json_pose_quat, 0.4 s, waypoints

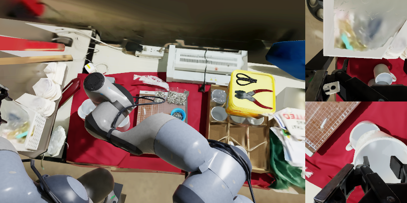R 362 268 200, 5 0 -100, -83 55 -4, 42. L 219 622 350, 0 0 -100, 97 25 0, 88. Camera 70 6 1212, 35 9 -93, 25 -97 0
{"right": {"position": [0.362, 0.268, 0.200], "rotation": [0.020, -0.472, 0.881, -0.011], "gripper": 0.042}, "left": {"position": [0.219, 0.622, 0.350], "rotation": [0.000, 0.613, 0.790, -0.001], "gripper": 0.088}}

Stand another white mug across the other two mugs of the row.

{"right": {"position": [0.365, 0.291, 0.169], "rotation": [0.001, -0.469, 0.883, -0.001], "gripper": 0.064}}
